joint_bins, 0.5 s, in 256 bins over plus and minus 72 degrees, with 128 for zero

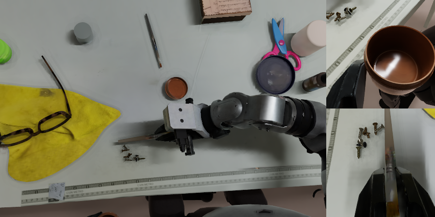R joints -79 -15 50 -1 70 63 17, 188 149 35, -21 73 -64, 97 10 -20, 9. L joints 80 42 44 -5 -60 -41 -91, 13 253 46, 52 -71 -47, -81 -59 -1, 48. Camera 150 200 698, 14 -8 -99, 0 -100 9

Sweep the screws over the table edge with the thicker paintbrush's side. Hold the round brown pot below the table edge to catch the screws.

132 122 132 124 123 123 136 0 127 120 121 123 139 127 139 119
